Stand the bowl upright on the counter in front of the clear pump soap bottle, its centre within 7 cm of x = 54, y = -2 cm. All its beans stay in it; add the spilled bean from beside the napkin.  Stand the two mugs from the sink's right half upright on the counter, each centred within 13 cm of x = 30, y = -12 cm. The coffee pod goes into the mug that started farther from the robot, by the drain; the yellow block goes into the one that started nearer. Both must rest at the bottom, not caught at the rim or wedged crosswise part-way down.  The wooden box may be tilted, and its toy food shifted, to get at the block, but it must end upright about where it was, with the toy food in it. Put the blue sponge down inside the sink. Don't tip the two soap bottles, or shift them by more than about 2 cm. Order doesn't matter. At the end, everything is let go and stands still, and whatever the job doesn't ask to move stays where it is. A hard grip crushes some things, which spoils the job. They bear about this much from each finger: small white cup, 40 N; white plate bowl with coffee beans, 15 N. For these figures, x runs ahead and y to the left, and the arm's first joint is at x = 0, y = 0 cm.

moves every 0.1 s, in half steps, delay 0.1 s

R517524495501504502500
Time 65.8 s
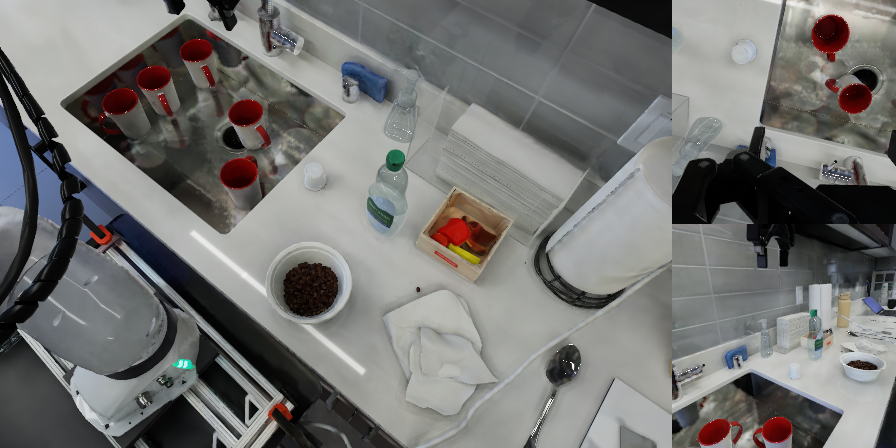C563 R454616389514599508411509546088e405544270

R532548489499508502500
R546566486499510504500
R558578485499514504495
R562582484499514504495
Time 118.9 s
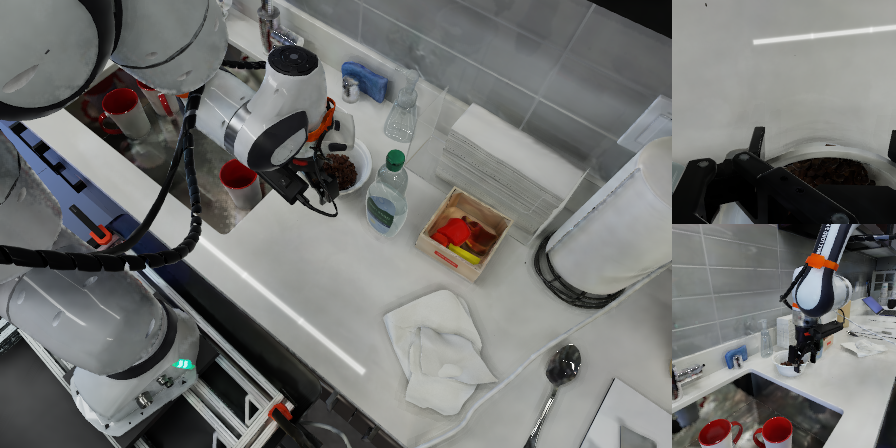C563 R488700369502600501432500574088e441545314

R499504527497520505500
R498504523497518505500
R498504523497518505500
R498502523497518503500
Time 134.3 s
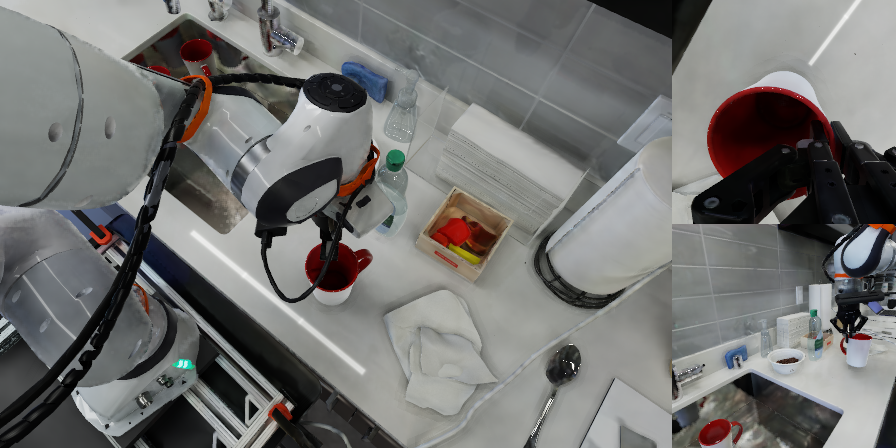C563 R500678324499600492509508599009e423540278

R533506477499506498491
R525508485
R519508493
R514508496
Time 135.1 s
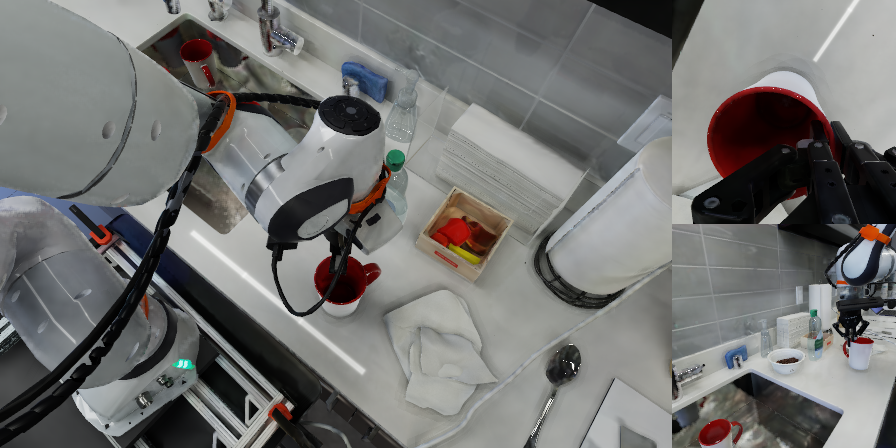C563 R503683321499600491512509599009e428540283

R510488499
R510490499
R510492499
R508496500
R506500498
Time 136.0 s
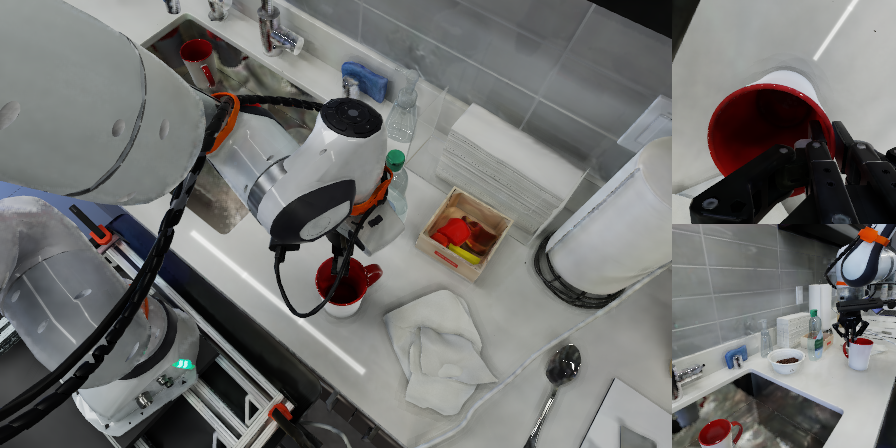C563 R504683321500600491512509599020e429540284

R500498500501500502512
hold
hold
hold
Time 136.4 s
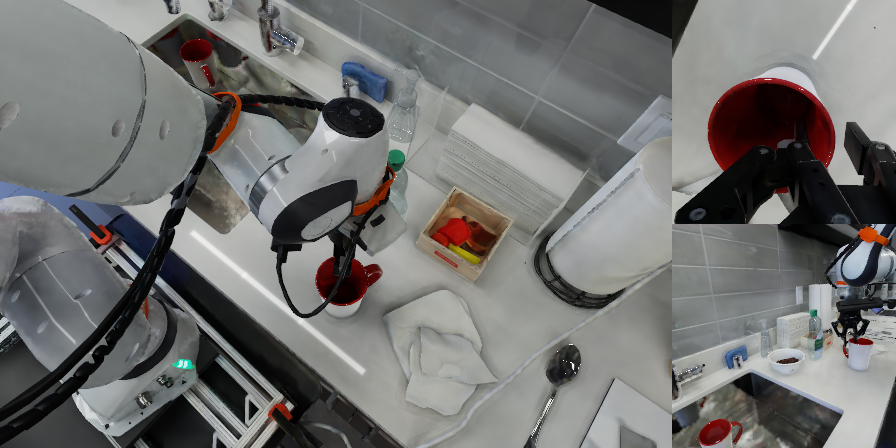C563 R505683321500600492512508599032e429540284

hold
hold
hold
hold
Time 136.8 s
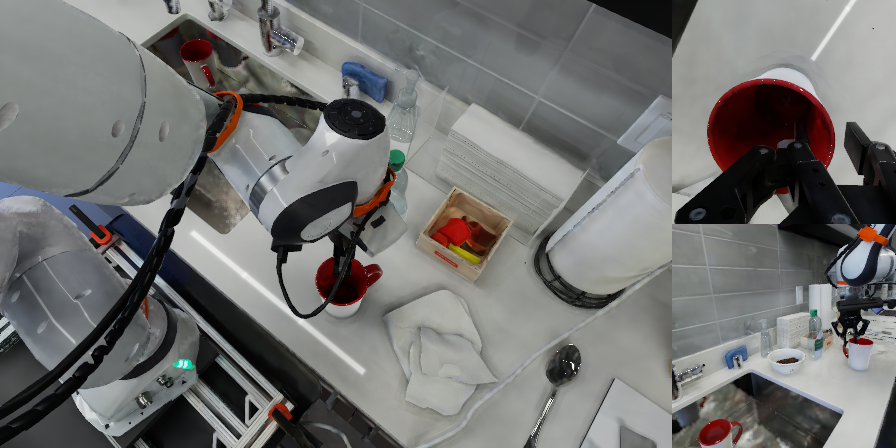C563 R504683321499600492512508599032e429540284

hold
hold
hold
hold
hold
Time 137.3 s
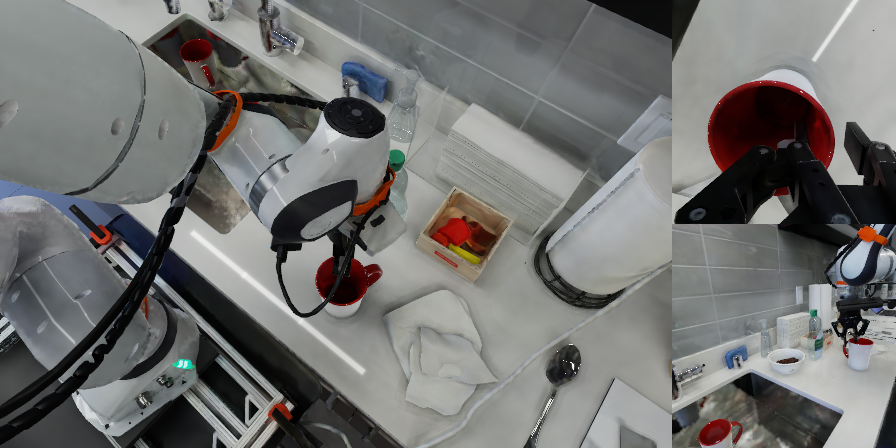C563 R504683321499600492512508599032e428540284

R495468497
R491438496
R510418497503514497500
R529410499509528494500
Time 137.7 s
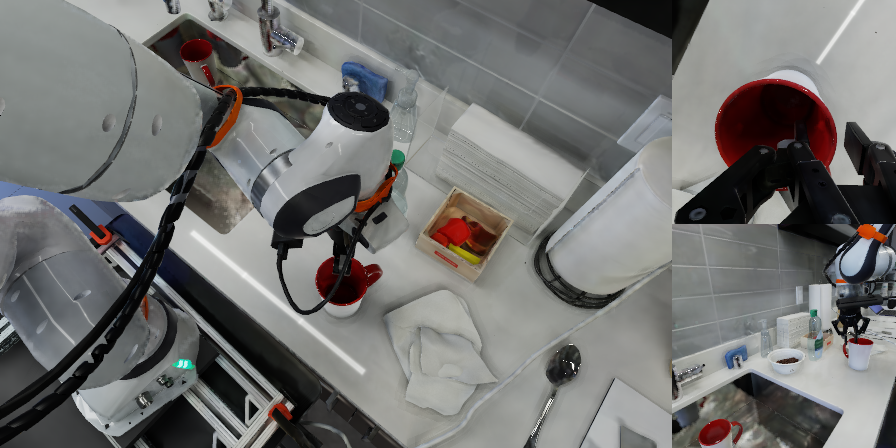C563 R504679321497599490512510599032e426540282

R555428498509534494500
R572452497507534496500
R586472498505532497500
R594490496504530499500
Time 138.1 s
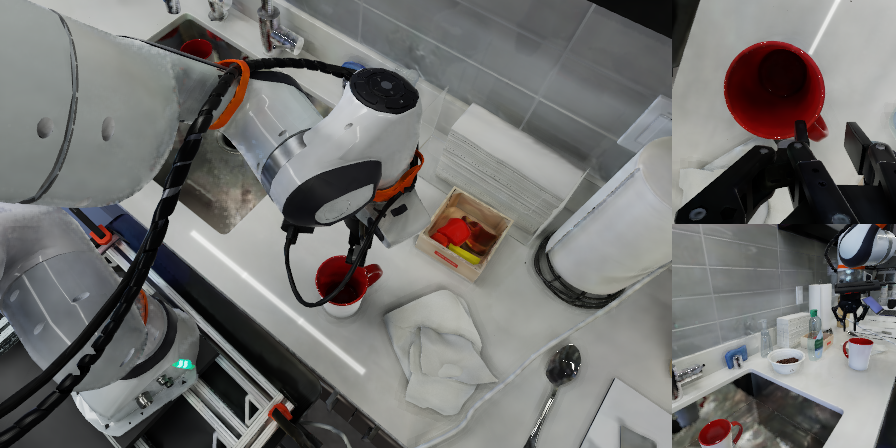C563 R513669321499600496527504596032e424540280

R602504494500528500500
R608512492500524500500
R581514493498518501500
R584518496498516501500
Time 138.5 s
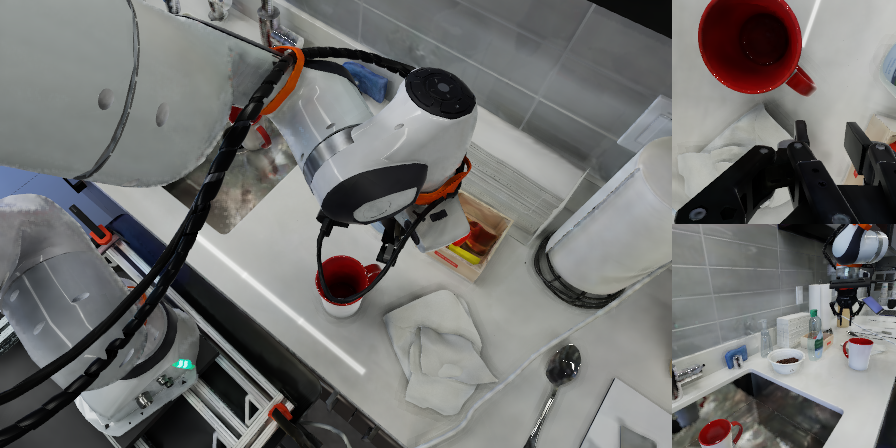C563 R526668320499600498539503592032e432540286

R588520497499518498500
R601520498501520498500
R582518497499514498500
R585526500499518496500
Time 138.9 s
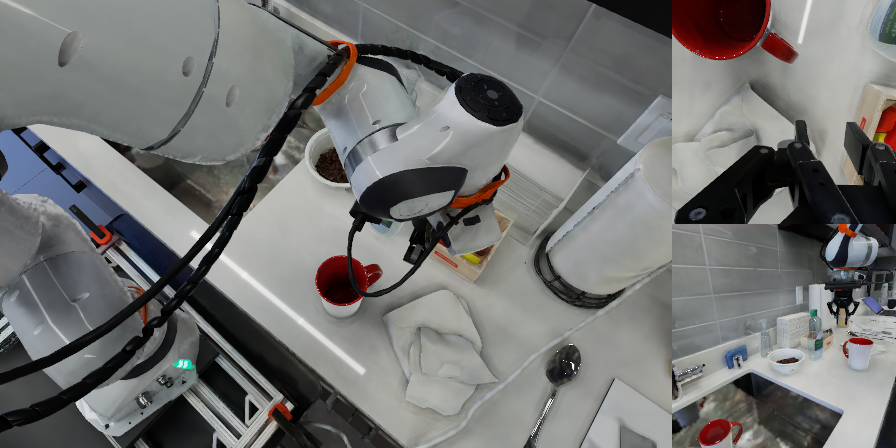C563 R537669321498600499547502588032e441542293

R588534503499522496500
R593538506501526496500
R581534501499522496500
R569538502498514494500
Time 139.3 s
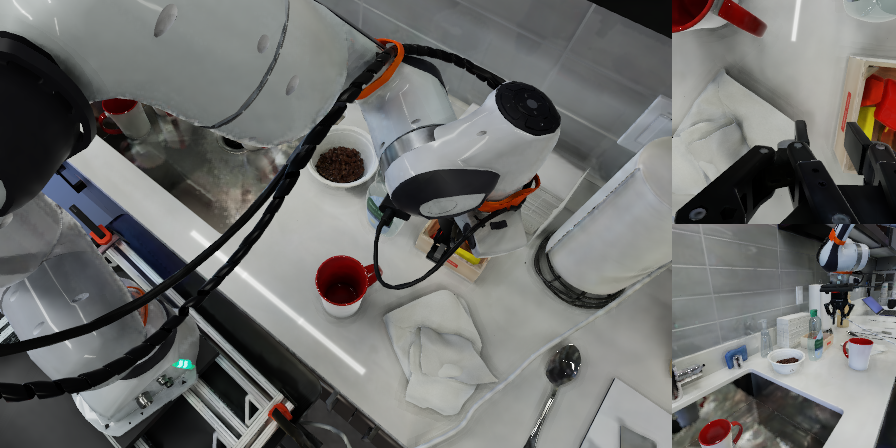C563 R547673323498600501556501583032e449545300

R555540506497508495500
R546538510498506494500
R540534510
R536528509
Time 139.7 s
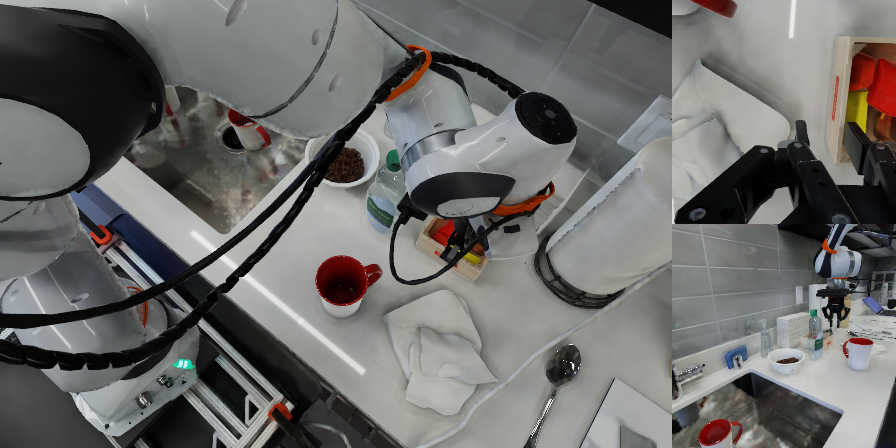C563 R552678324498600500559501581032e455548306

R533522506
R530520502
R528518503
R528516503
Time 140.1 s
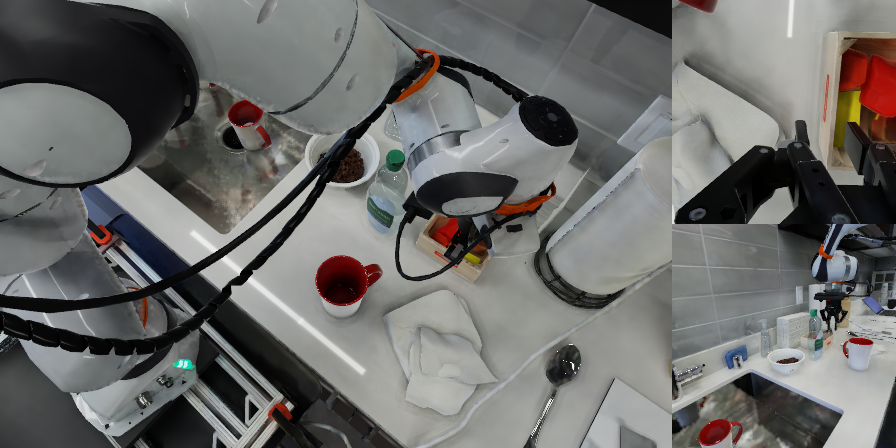C563 R554681326498600500559501580032e458550309

R526516503
R523512500
R520508497
R517504495
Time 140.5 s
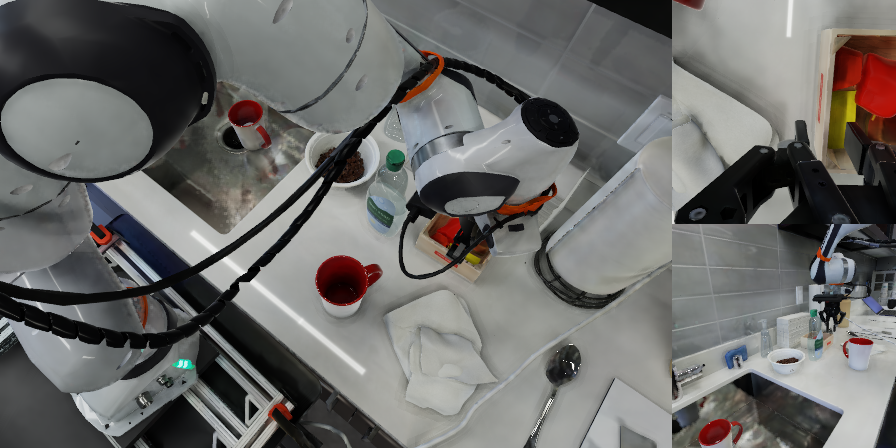C563 R555683327498600500559501580032e460551310

R515502496
R512502497
R508502498
R504500499
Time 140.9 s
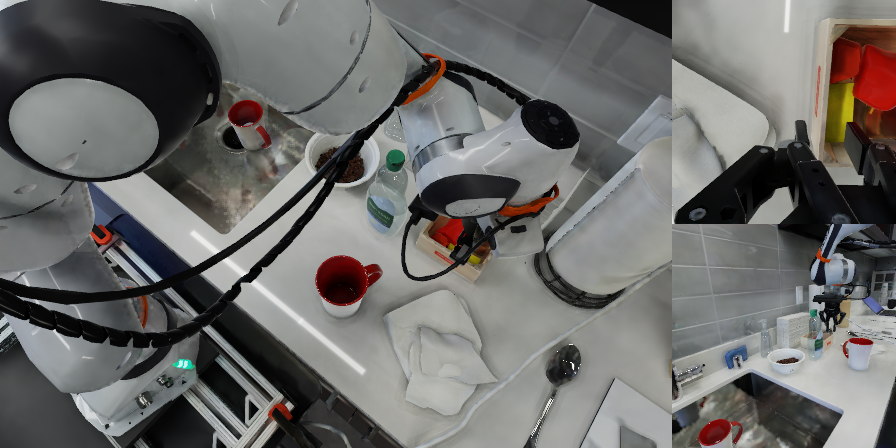C563 R557683326500600500559500580032e460552310

hold
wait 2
R505516505
R512534507
R514548507
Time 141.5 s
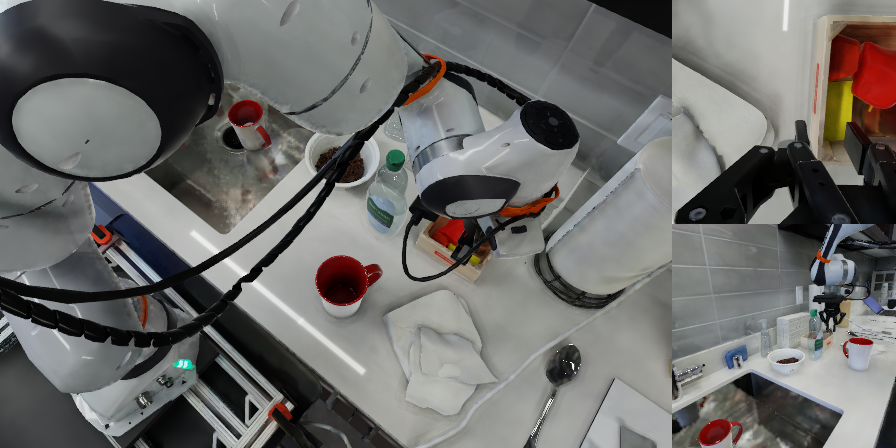C563 R558684327500600500559499580032e462553311

R514556505
R509554502
R506550500
R499536498
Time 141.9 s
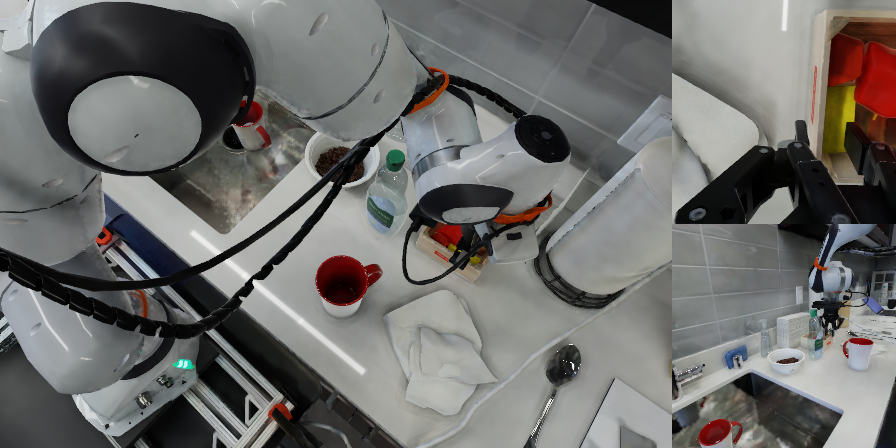C563 R559692327500600500559500580032e465556314

R493522498
R493510498
R494502500
R494498500
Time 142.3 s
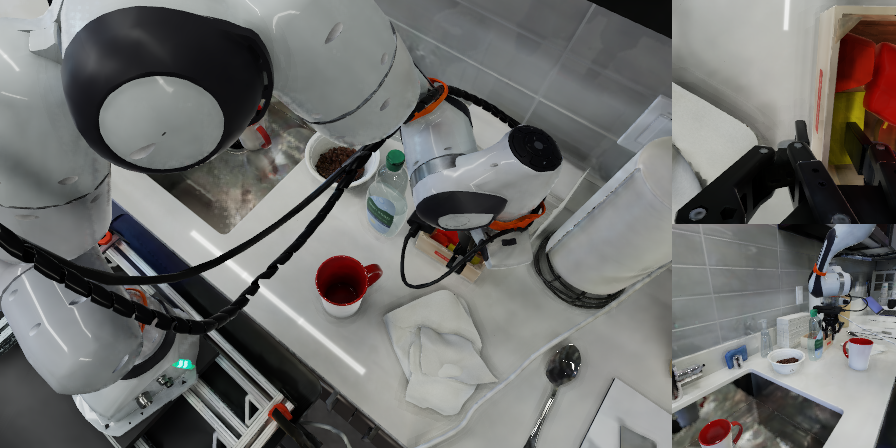C563 R559696327500600500559500580032e467557315

R494498500
R494498500500500500468
R494498500500500500468
R494498500500500500470
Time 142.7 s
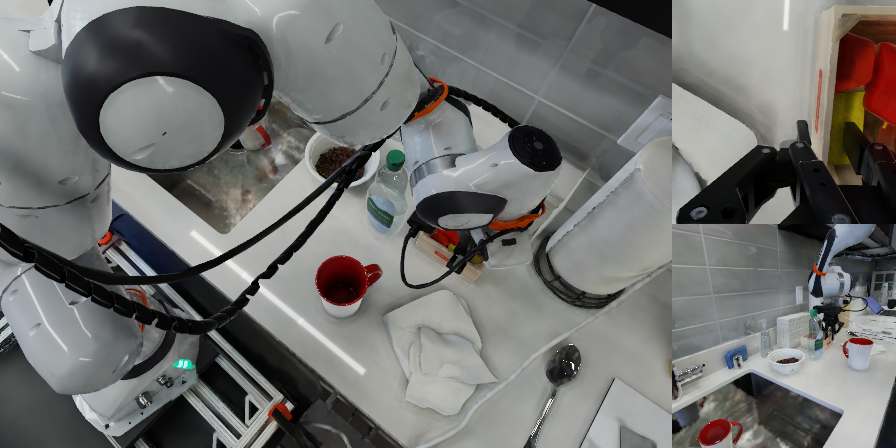C563 R559696327500600500559500580021e467557315

R494498500500500500480
R494498500500500500488
R496496499500500500495
R496496499500500500495
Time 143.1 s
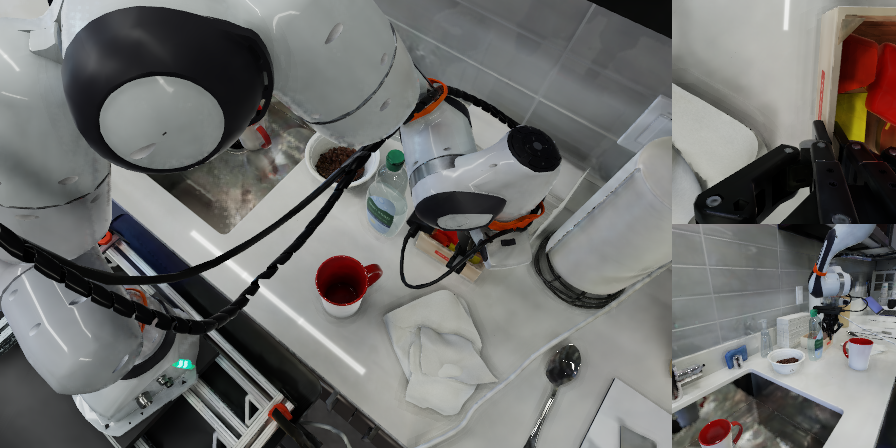C563 R558696327500600500559500580006e467557315

R496496499500500500495
R496496499
R496496501
R496496501
R498496501
R500480500493500506495
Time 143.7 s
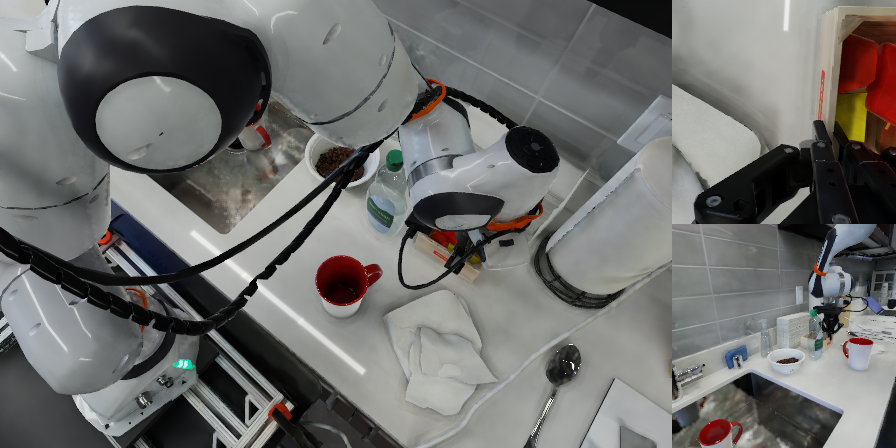C563 R558696327500600500559500580006e467557315

R500466500486500510495
R502452499476502519495
R506442498469502523495
R510438499461504525495
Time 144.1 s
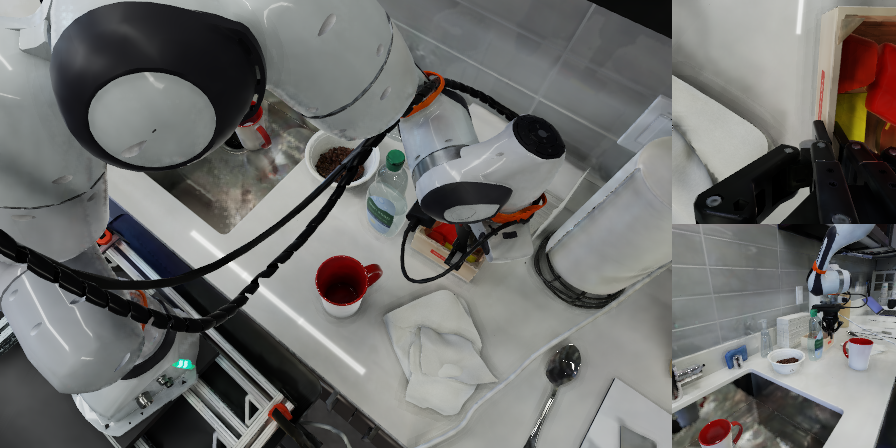C563 R555692327493599493558510581006e466557315

R515440496455504526495
R519446493451504527495
R525454491449504528495
R528476490460502519495
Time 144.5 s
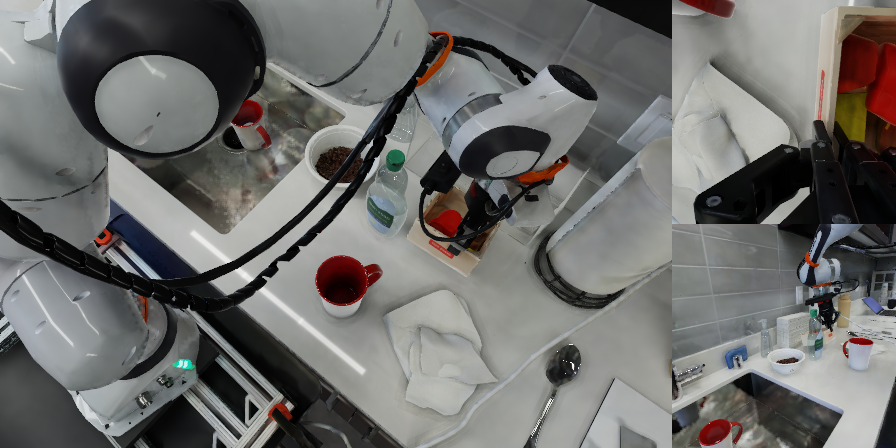C563 R553681327478595476555532577006e466559319

R531492492472502512495
R529502492481502505495
R522502490484502502495
R521514492498504492495
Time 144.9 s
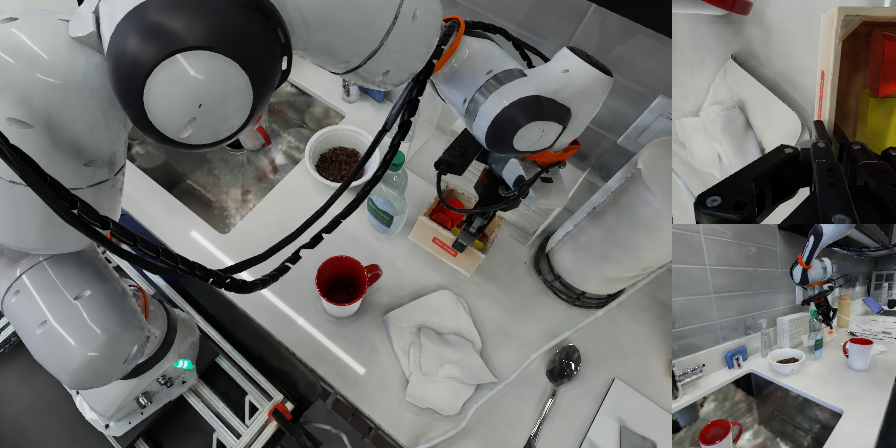C563 R555681327474591469553540575006e469562322

R519526495510504483495
R516538500524502475495
R507544504534502472495
R495540505538502473495
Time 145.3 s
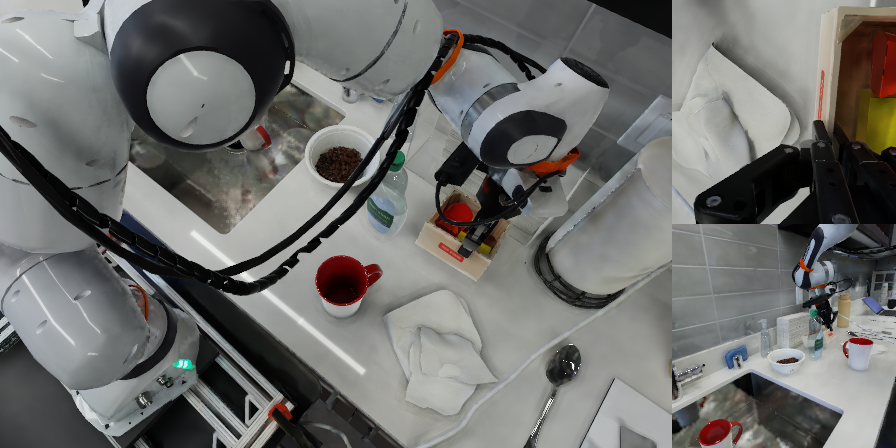C563 R559687326483595475557531577006e469562321

R491528505539502475495
R487520506534500479495
R488514507528500482495
R490510511523500486495
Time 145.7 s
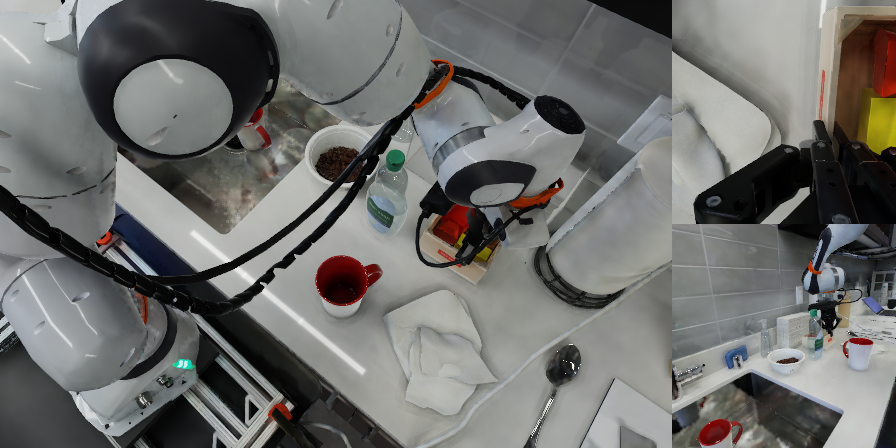C563 R559692325493599489560513579006e467559318

R493508512522500488495
R497508511520498489495
R498502509514498492495
R500496506511498493495
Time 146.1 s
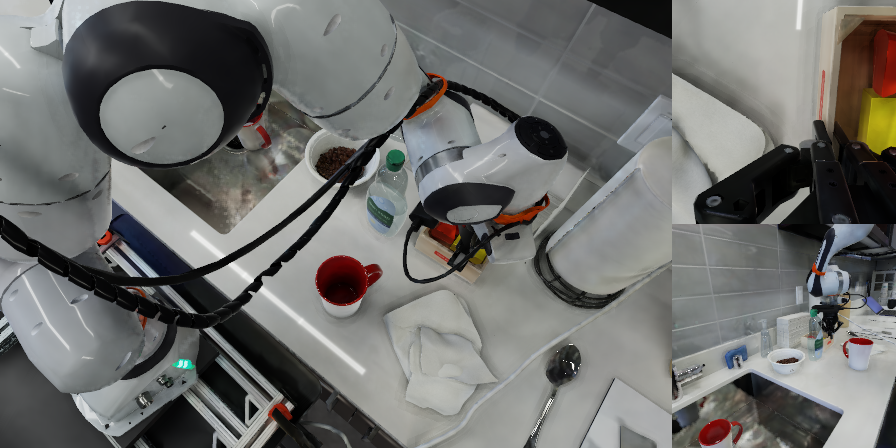C563 R558695326498600496560504580006e467557316

R498492509509500495495
R500490508507500496495
R500492508507500496495
R502494506507500496495
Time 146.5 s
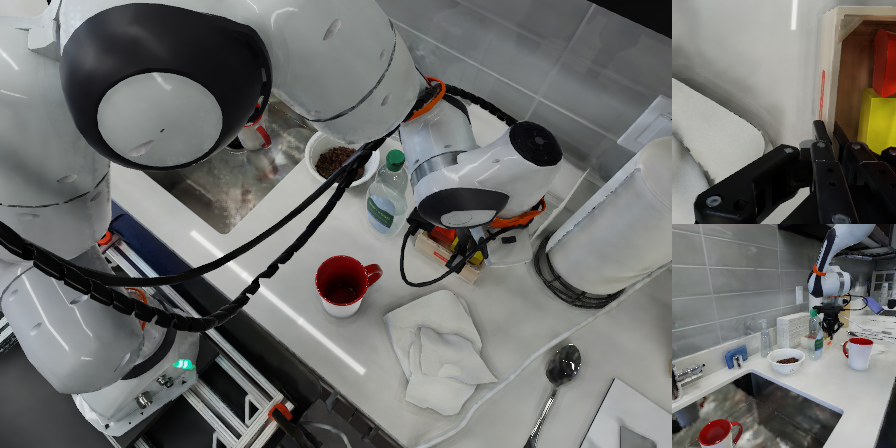C563 R558695326499600497560503580006e467557315

R501496504506500498495
R501500502
R501500502502500499519
R501500502502500499519
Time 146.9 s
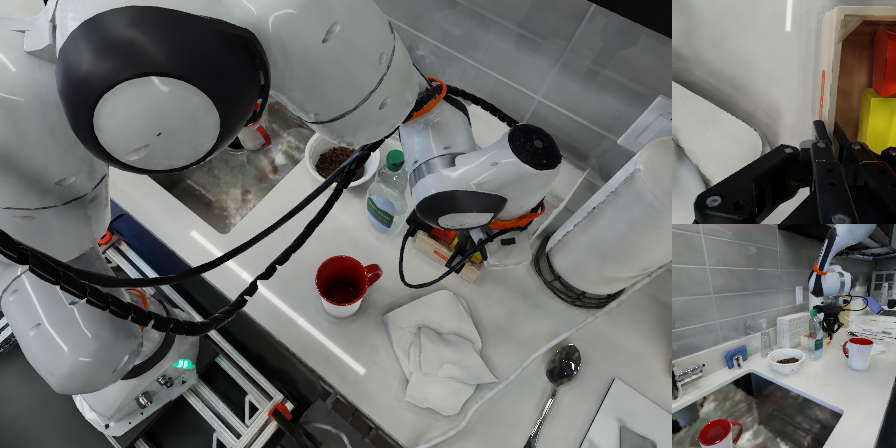C563 R558695327499600499560501580006e467557314

R501500504502500499518
R501502502502500499509
hold
R498504499
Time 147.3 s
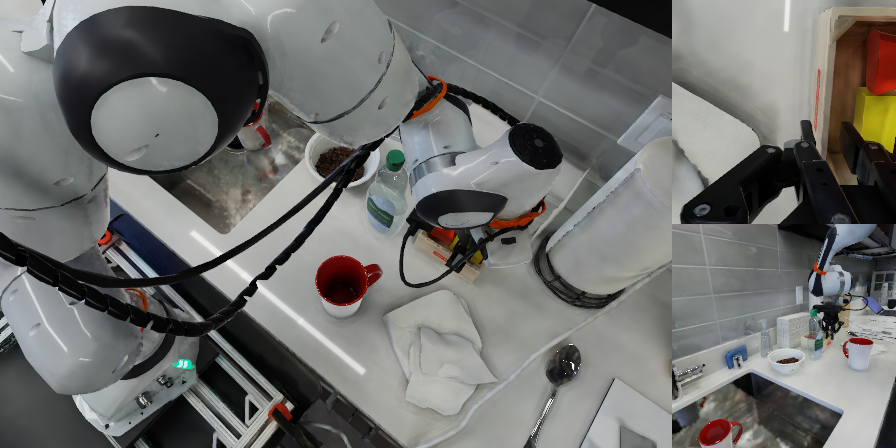C563 R558695327500600500560500580024e466557314

R499504498
hold
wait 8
R500472506498500501505
R497442513496500501505
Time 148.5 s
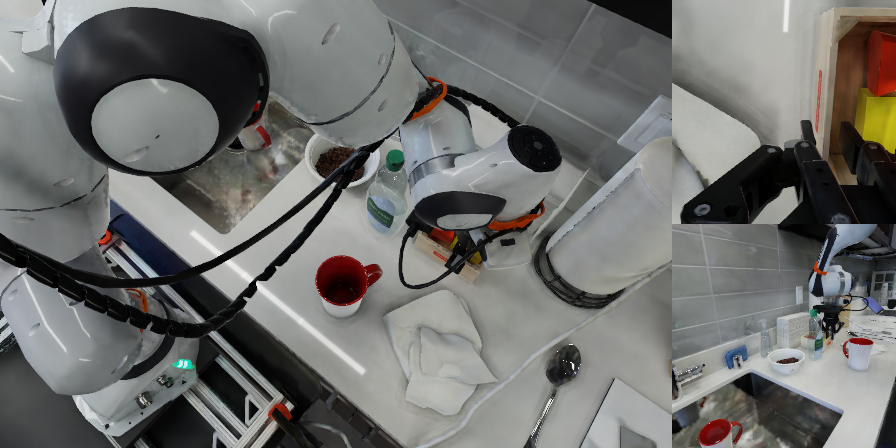C563 R558695327500600500560500580024e466556314

R508440529495498503530
R514444538491500506526
R518460537489500507525
R520478530489502505518
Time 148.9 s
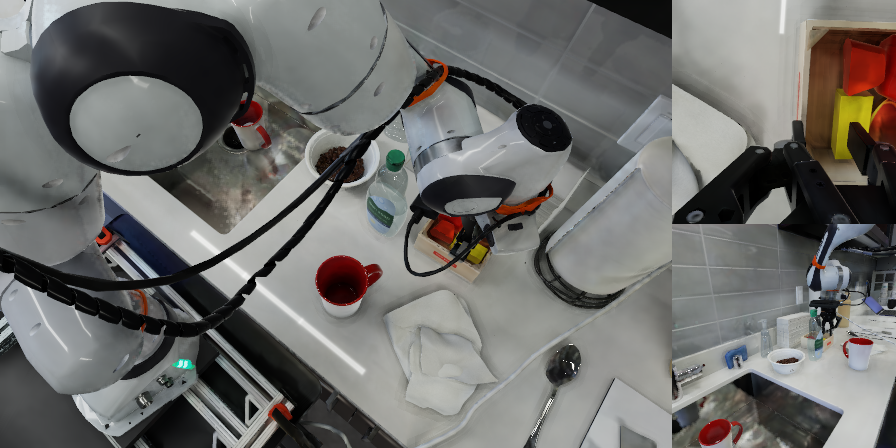C563 R559687333499600501558500581045e464555313

R520490522487502506509
R518498514487502506500
R520502511487502506500
R519502509487502506500
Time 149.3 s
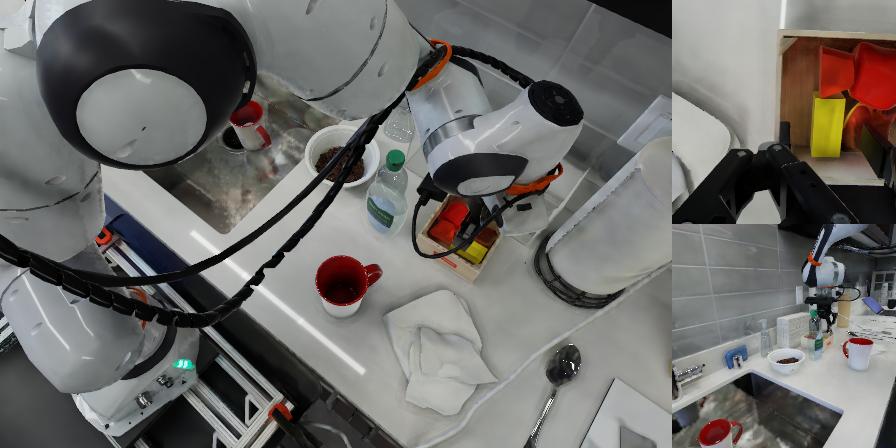C563 R561685336498600500558501582055e465556315

R520502511487502506500
R520502511487502506500
R517502508486502504500
R514504505488502503500
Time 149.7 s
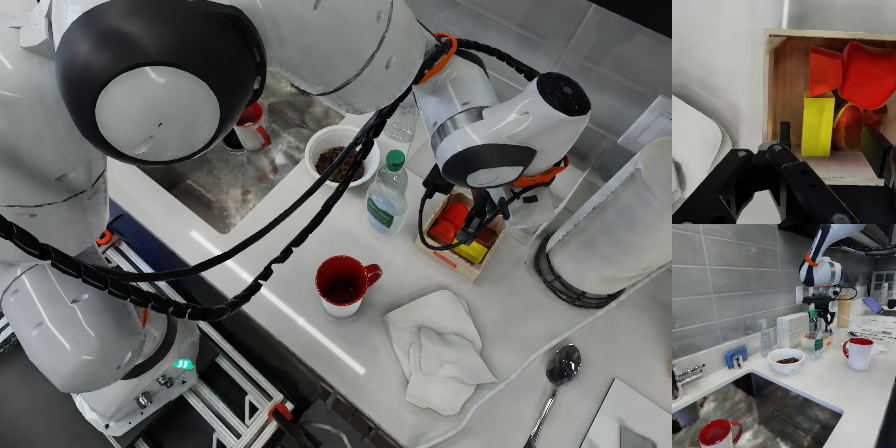C563 R563685339497600499557503582055e466557316

R510504499488504503500
R507504496488504503500
R507504496488504503500
R505502497490502503500
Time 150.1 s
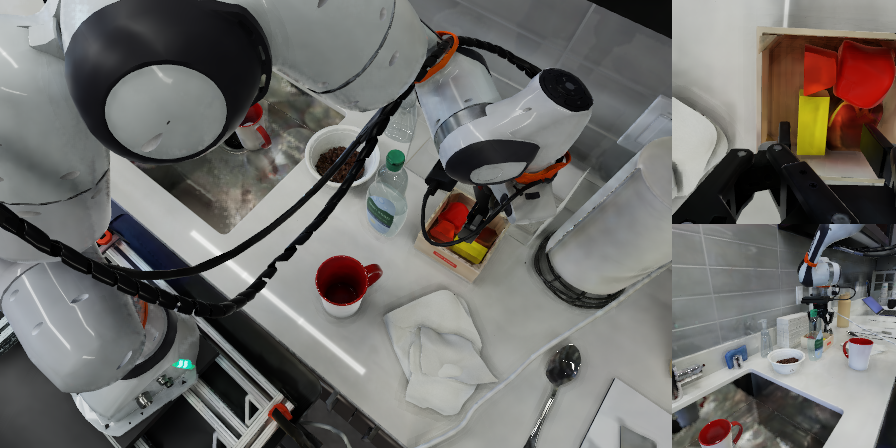C563 R563685339497600498557504582055e466558317

R505502497492502502500
R505502497494502502500
R505502495
R503500497
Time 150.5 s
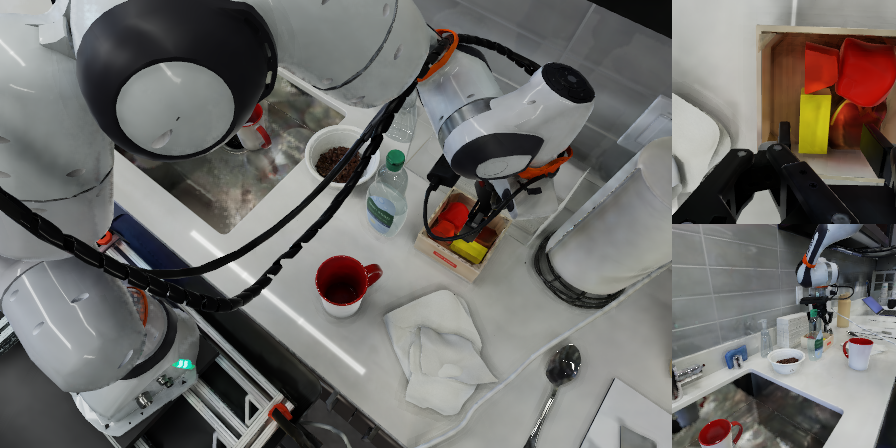C563 R564685339496600494558507581055e467559318

hold
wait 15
R498516499499498496500
R498534499496498493500
R500550500496498493500
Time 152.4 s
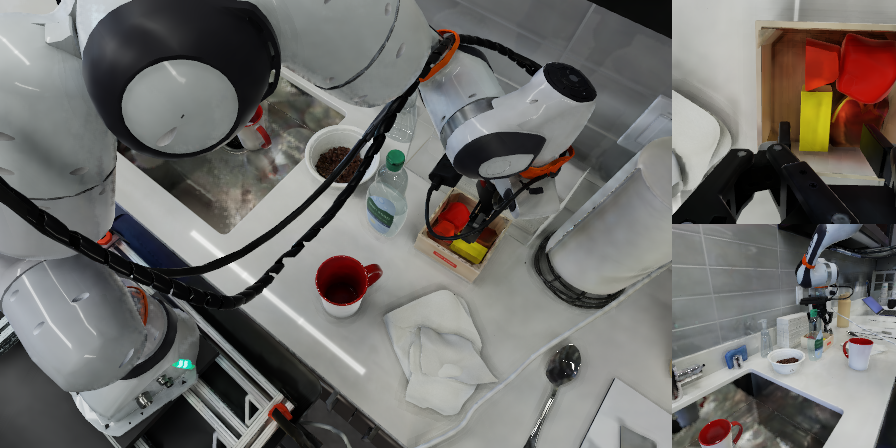C563 R564686339496600494558508581055e468559319

R506560500496500493500
R510550499497500495500
R515548500
R515544502
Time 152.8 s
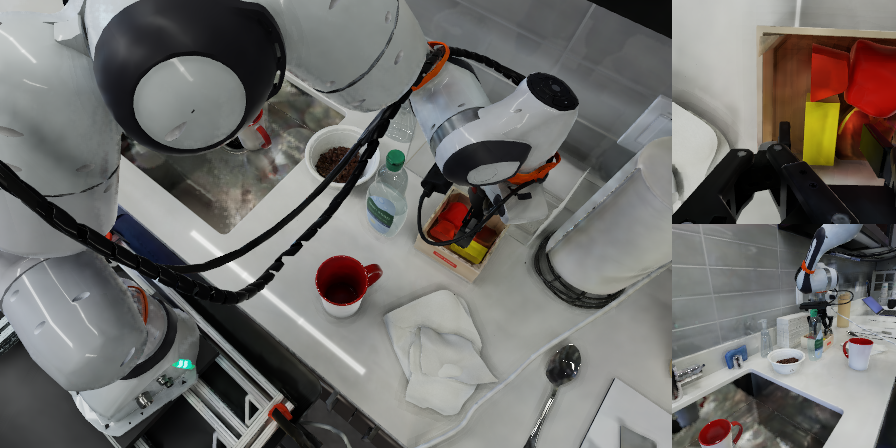C563 R563692338497600492557509581055e468561320

R516542504
R514540507
R514540507501502496495
R512538507503502495495
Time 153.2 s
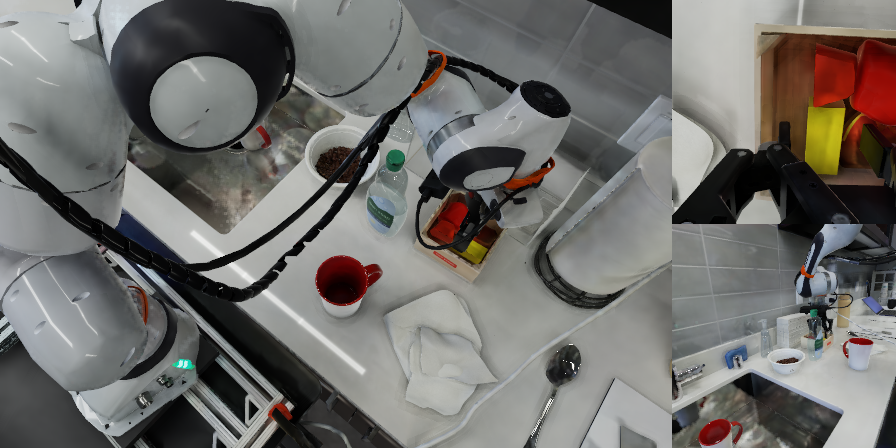C563 R563695338497600491557509582053e470562322

R510534506503502497494
R505530505
R501526504503504497495
R499524504503504497500
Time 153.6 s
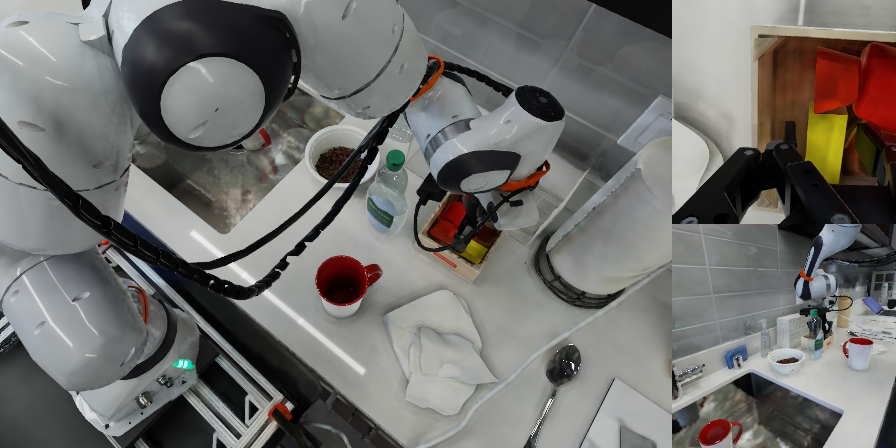C563 R562698338497599490557510582047e470563322

R501522504503504497500
R503520505503504497500
R506518507505502497500
R508516506505502495500
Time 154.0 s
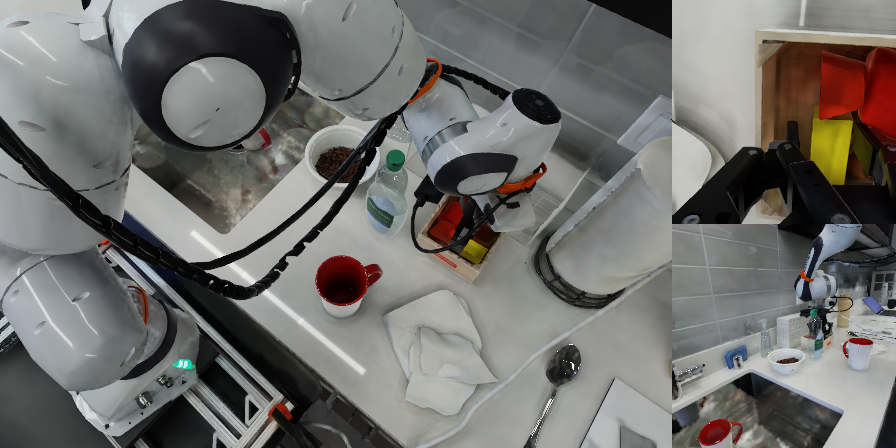C563 R561699338497599490557510582044e470563323

R508516506505502495500
R507516504503502497500
R505514503503502497460
R505510503502502499460
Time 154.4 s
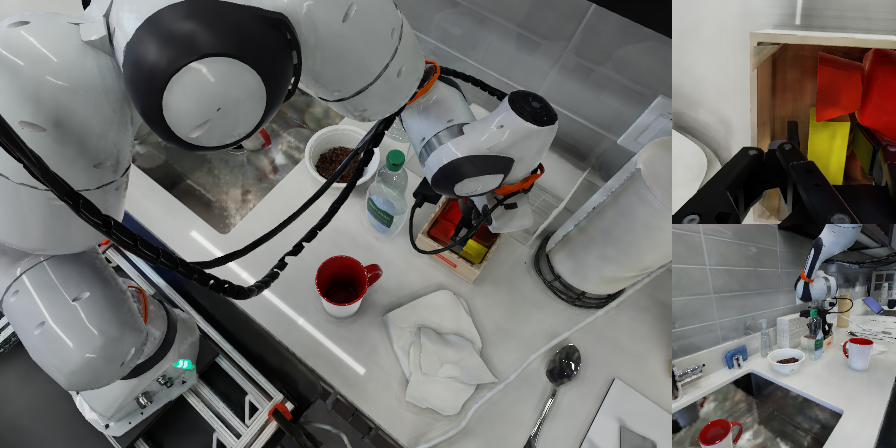C563 R562700338498600491558508581042e470564323

R504506501502502499460
R504502499500500500468
R504502499500500500471
R502502499500500500471
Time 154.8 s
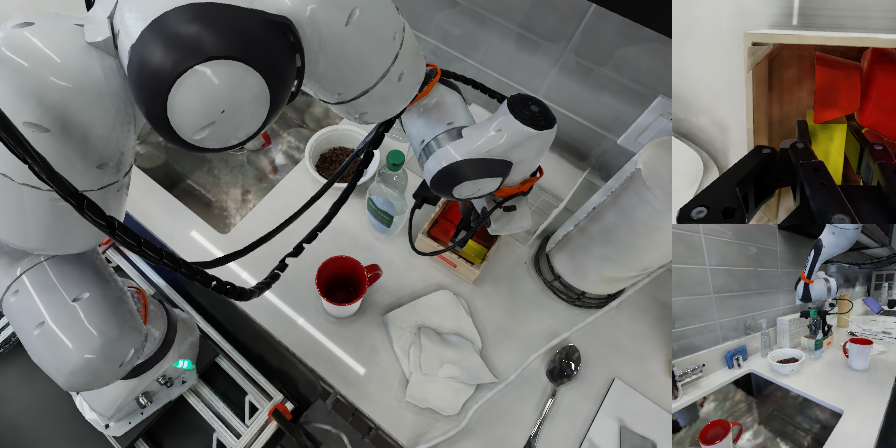C563 R562700338499600492558507581030e470563322

R502502499500500500471
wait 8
R497486497
R494472491
R494446491
R494420493501500502490
R483380490509504510490
R470348487517508518490
R446358477525510522490
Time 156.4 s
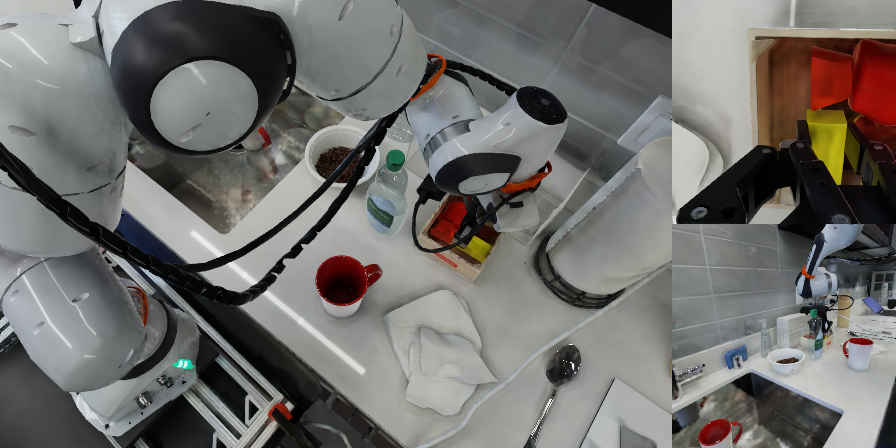C563 R562691338496600495560506580030e468560319

R425378468530512525490
R412410465527510524490
R397448461525508522490
R388472461525508522490
